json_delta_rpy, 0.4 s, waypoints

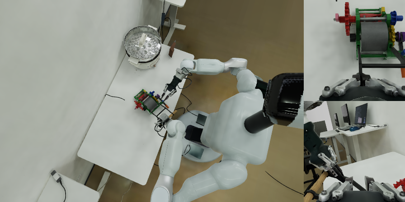R 421 -62 238, 25 94 -22, 93 -29 -21, 24. L 401 64 174, 39 -18 -90, -43 -90 -1, 6. Camera 390 213 1336, 9 -21 -97, -93 -37 0

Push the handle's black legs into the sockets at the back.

{"right": {"position": {"x": 0.2, "y": -0.2, "z": -0.1}, "rotation": {"roll": -0.3, "pitch": 0.2, "yaw": -0.1}, "grip": 0.26}, "left": {"position": {"x": 0.7, "y": -1.9, "z": 1.0}, "rotation": {"roll": 0.1, "pitch": 0.0, "yaw": 0.5}, "grip": 0.00}}
